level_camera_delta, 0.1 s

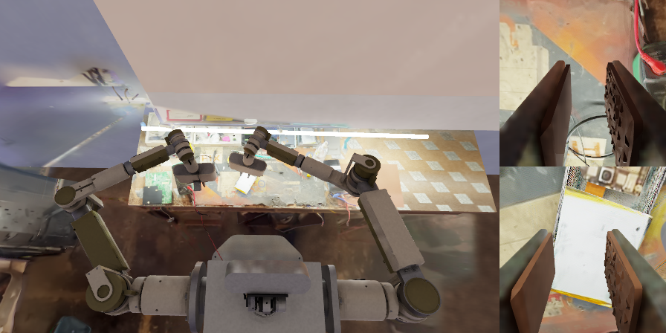R -35 1245 448, -9 99 5, 96 10 -27, 27. L -217 1172 379, 0 100 0, -100 0 -6, 17. Camera 1314, -1 93 36, 100 1 0

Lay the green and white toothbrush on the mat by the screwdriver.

R508507516507480505499 L500500500500500500499
